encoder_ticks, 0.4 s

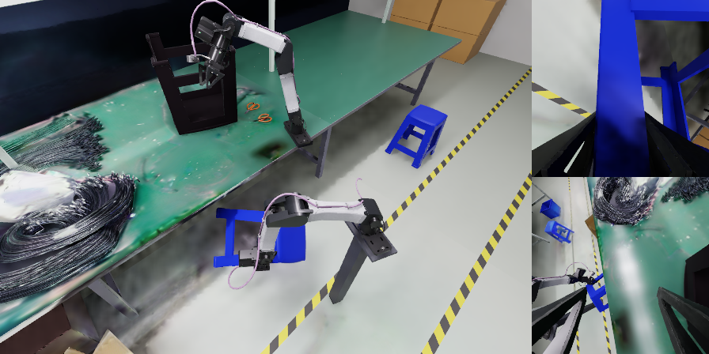R joints -14 104 127 -81 -27 -9, 410 -336 374, 58 32 -75, 14 -95 -29, 89. L joints -14 168 88 -5 27 1, 365 143 -246, -4 -45 -89, -27 -85 45, 51. Camera 520 689 895, -23 -65 -73, -94 34 -1
1884,3229,3496,1126,1740,1947,89,1893,3961,3044,1989,2354,2063,51

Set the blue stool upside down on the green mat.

1895,3208,3471,1136,1715,1974,89,1905,3940,3018,1820,2358,2063,12
